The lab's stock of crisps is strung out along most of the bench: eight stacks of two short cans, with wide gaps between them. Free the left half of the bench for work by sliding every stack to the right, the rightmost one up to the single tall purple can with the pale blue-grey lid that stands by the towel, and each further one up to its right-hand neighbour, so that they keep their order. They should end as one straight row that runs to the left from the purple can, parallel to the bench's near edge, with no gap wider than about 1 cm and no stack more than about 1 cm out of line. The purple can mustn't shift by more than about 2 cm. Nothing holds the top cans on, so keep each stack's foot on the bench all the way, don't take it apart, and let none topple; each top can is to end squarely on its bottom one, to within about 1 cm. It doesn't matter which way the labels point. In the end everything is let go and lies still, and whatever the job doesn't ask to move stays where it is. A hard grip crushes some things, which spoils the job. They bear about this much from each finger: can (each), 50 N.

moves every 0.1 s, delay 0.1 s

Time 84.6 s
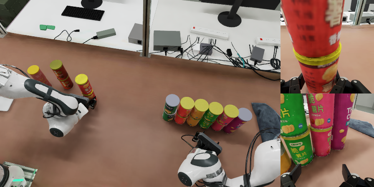C560 R600761332559547566574500433088e650651270 L425767398526547585596500471063e340638340

L572501481499513500490
L572501481499513500490
L572501481499513500490
L573501481499514499490e531517503
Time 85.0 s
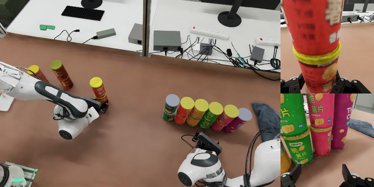C560 R600761332559547566574500433088e650651270 L445767393536546581591501459063e348643343

L574502481498514499490e532518501
L573501481498514500490
L573501481498514500490
L573501482499514500490
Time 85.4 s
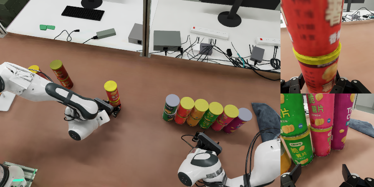C560 R600761332559547566574500433088e650651270 L466767387547547575585500447063e356648343

L573500483499514500490
L573500484499514500490
L574499485499515499490
L575499484499515499490e535527494
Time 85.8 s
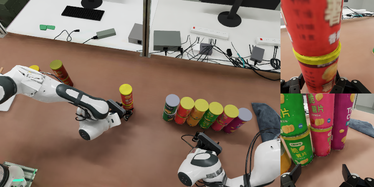C560 R600761332559547566574500433088e650651270 L487767381557547568576501435063e365655343

L575498484499515499490e537529491
L576497484499515499490
L577497483499515499490
L567497486499512499490
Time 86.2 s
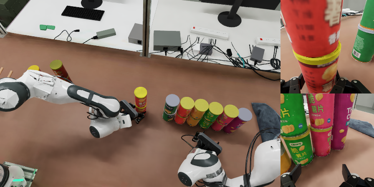C560 R600761332559547566574500433088e650651270 L507767376566547558566501425063e374663341

L556497490499508499490
L539497494498504499490
L527495496
L517496497497501500490
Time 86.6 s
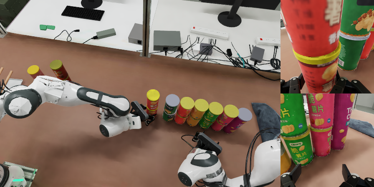C560 R600761332559547566574500433088e650651270 L521767374571546553559502419063e382671339

L512496496497500500490
L508496496497500500490
L507496495497500500490
L506496495497500500490
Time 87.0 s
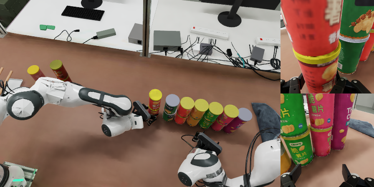C560 R600761332559547566574500433088e650651270 L524767374571546553559502419063e384673338

L506496495497500500490
L509497495497500500490
L511499495
L509499496e508501493
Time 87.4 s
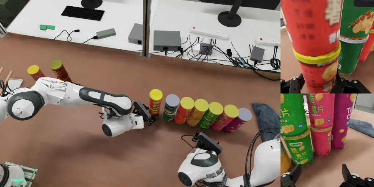C560 R600761332559547566574500433088e650651270 L524767373571547552559501419063e384673338

L506499498e507499494
L503499499
L501499499
L503498499
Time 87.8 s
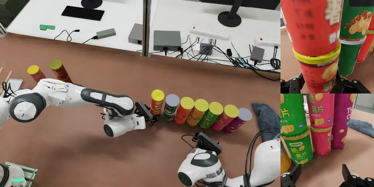C560 R600761332559547566574500433088e650651270 L526767373571547552558501419063e386674337

L505497498
L504496498
L504497498
L503497499
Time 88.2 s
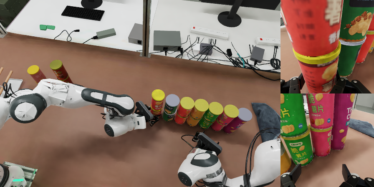C560 R600761332559547566574500433088e650651270 L527767373571547552559500419063e386674336

L502497499
L504498499
L506500499
L506500499
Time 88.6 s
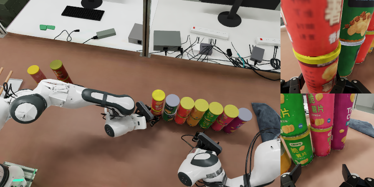C560 R600761332559547566574500433088e650651270 L527767372571547552559500419063e387674336

L505500499
L503500500
hold
hold
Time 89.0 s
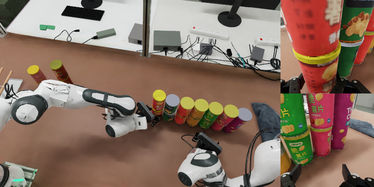C560 R600761332559547566574500433088e650651270 L529767372571547552559500419063e387675335

hold
L501500500500500500526
L501500500500500500526
L501500500500500500526
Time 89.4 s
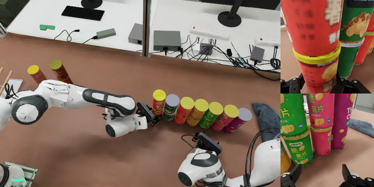C560 R600761332559547566574500433088e650651270 L529767372571547552559500419066e388675335

L500500499500500500518
L500501499500500500505
L499502499
hold
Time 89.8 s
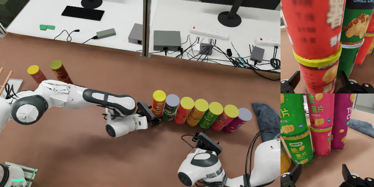C560 R600761332559547566574500433088e650651270 L529767372572547552559500419088e388675335

hold
hold
hold
hold
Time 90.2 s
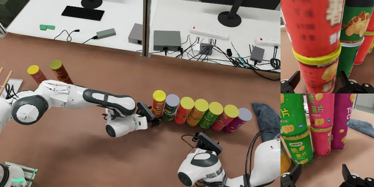C560 R600761332559547566574500433088e650651270 L529767372571547552559500419088e387675335

hold
L490497494
L480495488
L459491480
L439485475
L422480477
L411476481
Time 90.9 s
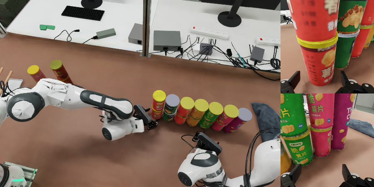C560 R600761332559547566574500433088e650651270 L522768367571548551559499419088e383670337

L404476489501498499500
L402478494501496499500
L403480501502492499500
L405481504502489499500
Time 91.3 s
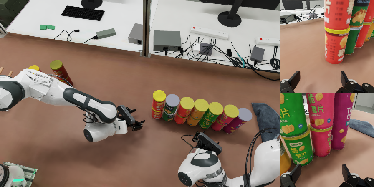C560 R600761332559547566574500433088e650651270 L499765365570549552560499420088e370655340

L409482509502485498500
L411482512502482498500
L411482517502479498500
L411483520502477498500
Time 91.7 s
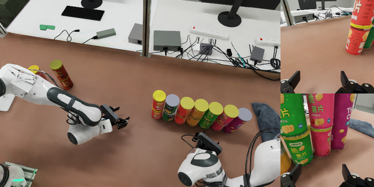C560 R600761332559547566574500433088e650651270 L476763370561549562571500430088e360643339

L412483523502475498500
L413483525502474498500
L414484526502473498500
L415484527502473498500
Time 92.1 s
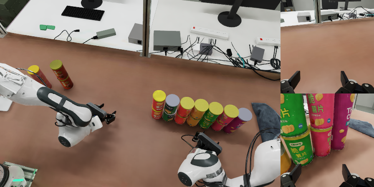C560 R600761332559547566574500433088e650651270 L454763378544549575586501449088e354635335

L415484528502474498500
L416484528502475498500
L416485529503476497500
L416485529503476497500e475480484
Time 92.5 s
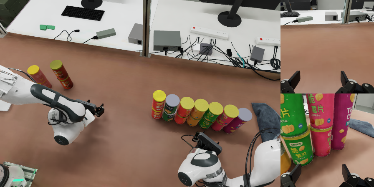C560 R600761332559547566574500433088e650651270 L432762387523550584596502473088e349631332

L415487528503478498500e474482486
L415488527503480498500
L416488525503483498500
L416488522503485498500
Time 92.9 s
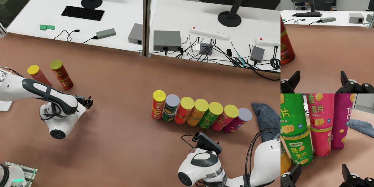C560 R600761332559547566574500433088e650651270 L410761397505549587600502493088e341628331

L424487517503490498500
L432487512503494498500e475480477
L447486507503498497500e477482479
L457487503503500497500
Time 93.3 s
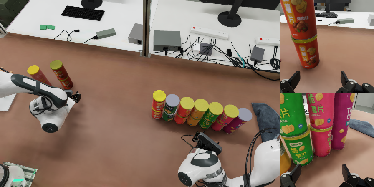C560 R600761332559547566574500433088e650651270 L389761404495549587600503504088e334626330

L472489498502500497500
L485489494503501497500
L494488493503501497500
L497487493503502497500
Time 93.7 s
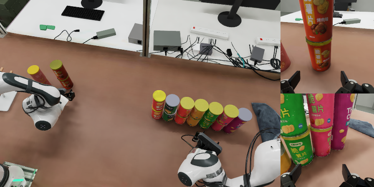C560 R600761332559547566574500433088e650651270 L381761406494550587600502506088e329625329

L496487493503502497500
L494488494503501498500
L493488495503501498500
L494489498503500499500
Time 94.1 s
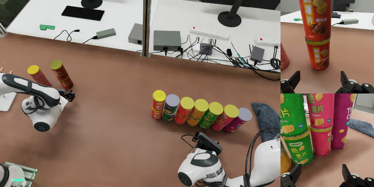C560 R600761332559547566574500433088e650651270 L382760405496549587600501504088e329624327

L496492501
L498496502
L501500502
L502502501
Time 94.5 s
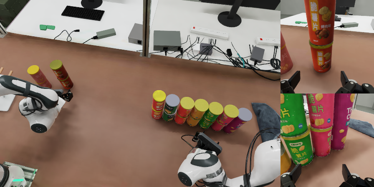C560 R600761332559547566574500433088e650651270 L380757404496547588600501504088e330622324

L502503501
L502503501
L502503501
L502503501
L501503501
L501503501
L501503501
L499506516
L498507531
L496509539
L495516542e477527530
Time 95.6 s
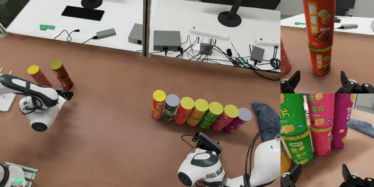C560 R600761332559547566574500433088e650651270 L380757408497545589600499504088e329623325

L496521539e476530531
L497523534497500501500
L498523529497501502500
L500519522498501502500
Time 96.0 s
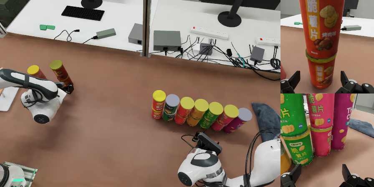C560 R600761332559547566574500433088e650651270 L379760418496546589600498506088e324628331

L501514516498502503500
L502511512499502503500
L502508509499502503500e494511509
L502507507499502503500e494510508
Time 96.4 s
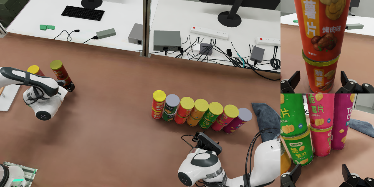C560 R600761332559547566574500433088e650651270 L378763423496546588600497506088e322633335

L501507505499502503500
L501506504499502503500
L501504503499501503500
L501503503499501503500
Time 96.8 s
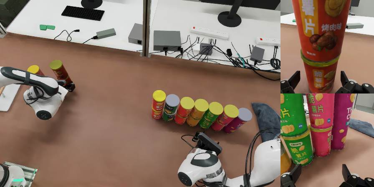C560 R600761332559547566574500433088e650651270 L378764424496547588600497506088e321634336

L501504504499501503500
L501506506
L500506504
L499506503
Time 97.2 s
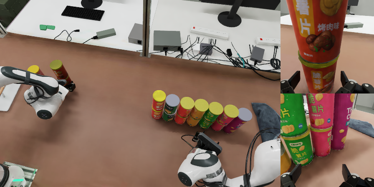C560 R600761332559547566574500433088e650651270 L379764425496547588600499505088e321635337

L499504502
L499503501
L499504502
L499505504
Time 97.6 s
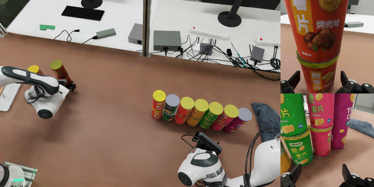C560 R600761332559547566574500433088e650651270 L379765425496547588600499505088e320636338

L499505504
L499505503
L498504502
L498503501
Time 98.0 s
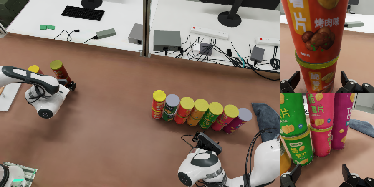C560 R600761332559547566574500433088e650651270 L379766426496547588600499505088e320637338

L498504503
L499505504
L499505504
L500505503
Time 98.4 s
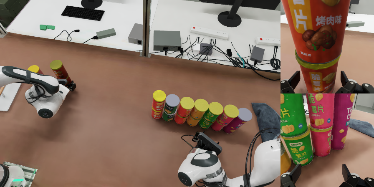C560 R600761332559547566574500433088e650651270 L378766426496547588600499505088e320637339

L501503502
L501502501
hold
hold
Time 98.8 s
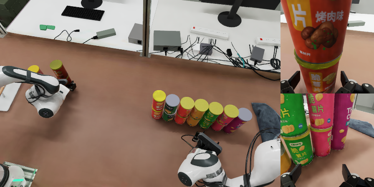C560 R600761332559547566574500433088e650651270 L378767427496548588600500505088e319638339

hold
hold
hold
hold
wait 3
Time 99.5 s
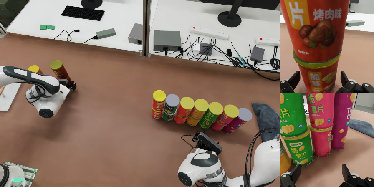C560 R600761332559547566574500433088e650651270 L379767427496547588600500504088e320638340

hold
L499500500500500499460
L499500500500499499460
L499499500500499499460
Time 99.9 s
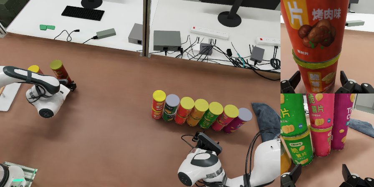C560 R600761332559547566574500433088e650651270 L379767427496547588600500504078e320638340

L499499500500499499460
L509499495500501499460
L518499490500503499460
L537500480500507499460
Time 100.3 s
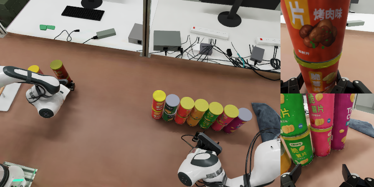C560 R600761332559547566574500433088e650651270 L379767427496547588600500504067e320638340

L553501471500511499490
L563501465500514499490
L565501462500515500490
L564501461500515500490
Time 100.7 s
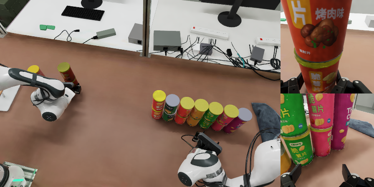C560 R600761332559547566574500433088e650651270 L393767421506547588600499494067e324639341

L562500462500515501490
L561499464500515501490
L561499465500515501490
L562499466500515501490e525502501
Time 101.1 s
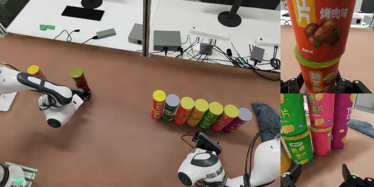C560 R600761332559547566574500433088e650651270 L413767411519547586598498479067e331640342

L563499468500515501490e527503501
L565498471500516501490
L566498473500516502490
L565498476501516502490
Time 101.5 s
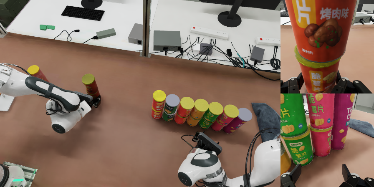C560 R600761332559547566574500433088e650651270 L432767401532548582594498465067e338642343

L564499478501516501490
L565500479500516501490
L566501479500516501490e527516504
L567500480500516501490e529516503
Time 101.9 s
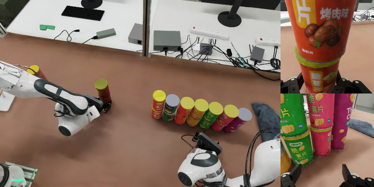C560 R600761332559547566574500433088e650651270 L451767393544548576587499450067e346645344

L569499480501516500490
L569498480501516500490
L569498481501516500490
L568499483501517501490
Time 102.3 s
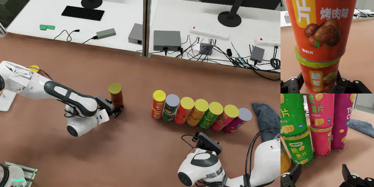C560 R600761332559547566574500433088e650651270 L471767386556548568578498437067e355649345

L568499484501517501490
L569500486501517501490
L570500486501516500490
L561500489500512500490
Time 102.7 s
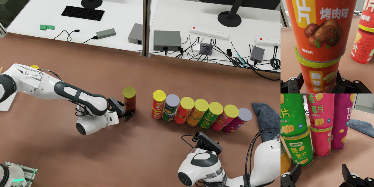C560 R600761332559547566574500433088e650651270 L490767380566548557566499425067e363656345

L552500492500508500490
L536499496500504500490
L524498498
L514497500
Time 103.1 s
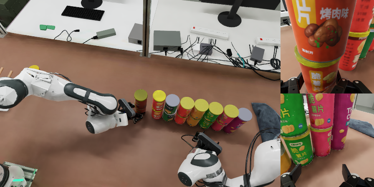C560 R600761332559547566574500433088e650651270 L504767376571547552559499419067e370663344

L508497501
L505496502
L503497502
L503497501
